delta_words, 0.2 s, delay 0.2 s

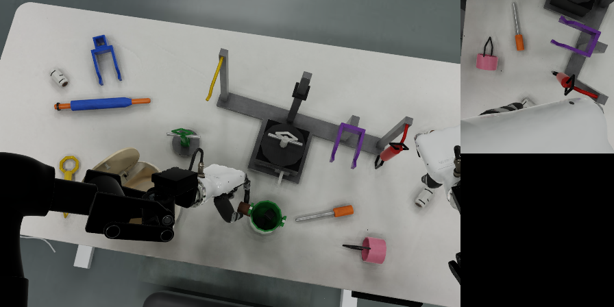R 331 753 176, -13 99 0, -5 0 100, 34, tips -42 127 185, -42 179 195, -48 131 147, -67 136 137, -87 143 130. L 29 928 127, 51 72 -47, 37 31 87, 24, tips 17 111 196, 17 171 199, 28 130 154, 49 134 149, 71 139 144. Camera 967, 0 97 26, 100 0 0

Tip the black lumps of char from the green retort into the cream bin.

R right 0 tipaway 0 open 7t500501500i500499500 L left 1 up 22 near 1 tipaway 0 close 18t500500500i500500500
